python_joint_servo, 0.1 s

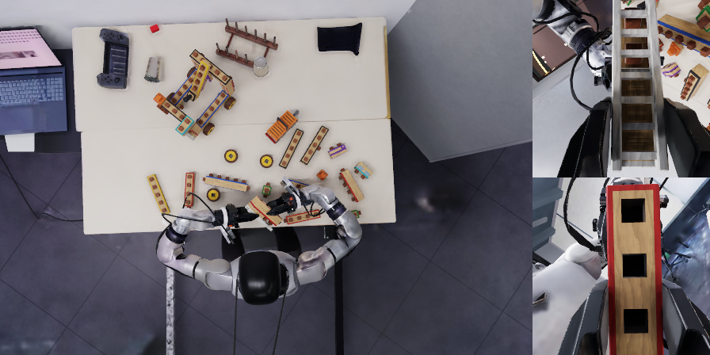R joints -43 -57 41 -4 98 43 65, 189 -26 196, -25 94 23, 49 32 -81, 31. L joints -40 69 -13 -23 29 -63 -19, 185 21 212, 2 -93 -36, 49 32 -81, 33. Camera 240 -24 1505, 5 -1 -100, -9 -100 0
right.servo_j([-0.758, -0.994, 0.719, -0.069, 1.712, 0.755, 1.138])
right.gripper.move(0.031)
left.servo_j([-0.704, 1.200, -0.234, -0.405, 0.507, -1.097, -0.324])
left.gripper.move(0.033)

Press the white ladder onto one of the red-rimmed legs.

right.servo_j([-0.750, -1.002, 0.713, -0.066, 1.712, 0.744, 1.141])
right.gripper.move(0.000)
left.servo_j([-0.704, 1.214, -0.232, -0.405, 0.500, -1.104, -0.324])
left.gripper.move(0.051)
